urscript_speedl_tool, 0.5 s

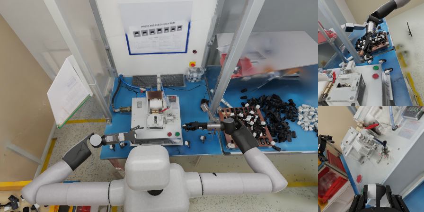R 142 999 521, -88 42 21, 43 54 72, 35. L -125 963 449, 91 32 28, 13 42 -90, 70. Camera 1158, -2 83 56, 100 3 0

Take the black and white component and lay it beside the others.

speedl(in_tool([0.054, -0.217, 0.105, 0.89, 0.69, 0.49]), a=5) # right
rq_move(255) # right
speedl(in_tool([0.106, 0.006, 0.108, 0.09, 0.77, 0.33]), a=5) # left
rq_move(2) # left
